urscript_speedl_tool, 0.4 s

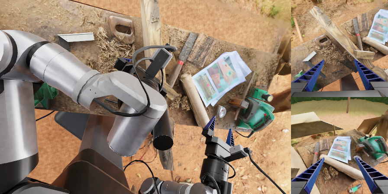R 428 558 -316, 52 56 65, 78 0 -62, 103. L 97 546 -84, 24 95 20, 80 -8 -60, 102. Camera 811, 18 94 -30, 98 -19 0

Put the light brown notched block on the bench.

speedl(in_tool([0.000, 0.000, 0.000, 0.00, 0.00, 0.00]), a=5) # right
rq_move(0) # right
speedl(in_tool([-0.023, 0.137, 0.006, 0.22, -0.31, -1.24]), a=5) # left
rq_move(30) # left
